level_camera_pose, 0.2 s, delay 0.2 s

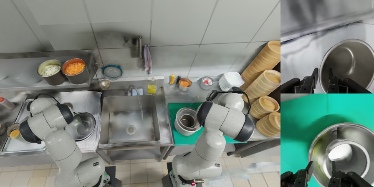R 620 1116 536, 3 100 -1, 98 -3 -20, 40. L -700 1169 565, 7 95 29, 19 -30 93, 24. Camera 1540, -1 83 56, 100 1 0
R655779384503600499598497480040 L325792391507595529519470593024

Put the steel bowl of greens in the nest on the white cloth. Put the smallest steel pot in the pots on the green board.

R657782384505600499598495480000 L325792391506596529519470594000
